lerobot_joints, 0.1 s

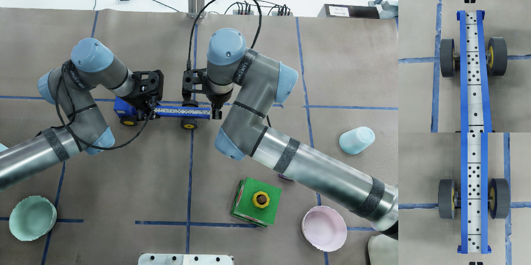R joints 37 -40 73 -85 115 -27, 545 -75 69, 1 0 -100, 100 -3 1, 4. L joints -41 -131 -68 -132 -126 20, 549 115 42, 0 -34 -94, -100 1 -1, 33. Camera 195 -22 807, 35 0 -94, 2 -100 1
{"right_j1.pos": 37.4, "right_j2.pos": -39.6, "right_j3.pos": 73.1, "right_j4.pos": -85.3, "right_j5.pos": 114.6, "right_j6.pos": -27.3, "right_grip.pos": 5, "left_j1.pos": -40.9, "left_j2.pos": -131.4, "left_j3.pos": -67.8, "left_j4.pos": -131.6, "left_j5.pos": -125.7, "left_j6.pos": 19.6, "left_grip.pos": 38}

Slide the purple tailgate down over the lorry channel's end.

{"right_j1.pos": 39.2, "right_j2.pos": -40.5, "right_j3.pos": 79.9, "right_j4.pos": -91.8, "right_j5.pos": 115.7, "right_j6.pos": -28.4, "right_grip.pos": 4, "left_j1.pos": -40.9, "left_j2.pos": -131.4, "left_j3.pos": -67.8, "left_j4.pos": -131.6, "left_j5.pos": -125.7, "left_j6.pos": 19.6, "left_grip.pos": 0}
